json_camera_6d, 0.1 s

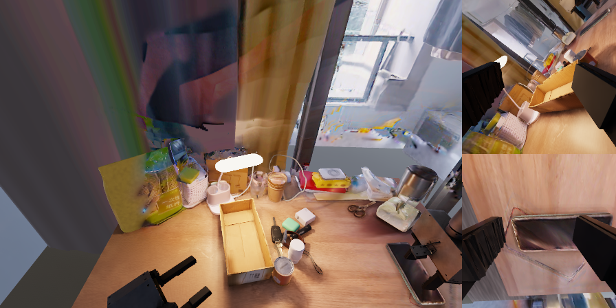R 517 316 600, -1 82 57, 10 -56 82, 72. L -77 281 498, 78 -39 48, 40 91 8, 72. Base. Camera 688, 0 -82 -57
{"right": {"position": [0.517, 0.316, 0.600], "rotation": [-0.995, -0.062, 0.079, 0.100, -0.565, 0.819], "gripper": 0.072}, "left": {"position": [-0.077, 0.281, 0.498], "rotation": [0.473, -0.131, -0.871, 0.402, 0.912, 0.080], "gripper": 0.072}, "base": [0.000, 0.000, 0.000]}

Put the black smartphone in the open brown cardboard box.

{"right": {"position": [0.516, 0.316, 0.600], "rotation": [-0.995, -0.062, 0.079, 0.100, -0.564, 0.819], "gripper": 0.072}, "left": {"position": [-0.077, 0.281, 0.498], "rotation": [0.473, -0.131, -0.871, 0.401, 0.913, 0.080], "gripper": 0.072}, "base": [0.009, 0.005, 0.000]}
